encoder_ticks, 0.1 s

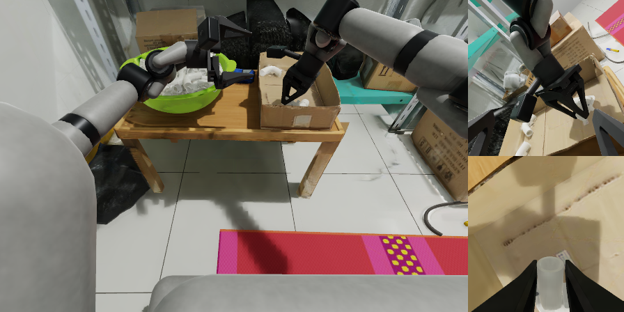R joints -65 19 -44 -67 5 60 -72, 629 -86 50, 6 35 -93, 86 -49 -13, 25. L joints -39 37 -28 -86 26 -35 -56, 589 32 186, 14 -99 -7, -70 -5 -71, 89. Torso joints 0. Base. Camera 66 59 399, 70 0 -72, 0 -100 0
1306,2261,1550,1287,2100,2729,1227,25,1607,2470,1732,1072,2339,1645,1407,89,0,0,0,2048

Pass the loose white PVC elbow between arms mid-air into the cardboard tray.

1295,2236,1530,1306,2073,2730,1227,14,1607,2470,1732,1072,2339,1645,1407,90,0,0,0,2048
